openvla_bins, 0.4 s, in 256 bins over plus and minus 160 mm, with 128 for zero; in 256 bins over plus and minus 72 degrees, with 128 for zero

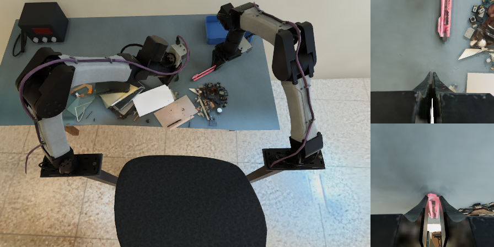R 130 -243 917, -15 42 90, 51 81 -29, 15. L -34 -182 861, 63 -12 77, 56 75 -34, 0. Camera 780, -1 -36 -93

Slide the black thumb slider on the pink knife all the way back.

128 128 128 128 128 128 0 131 115 109 134 134 127 0
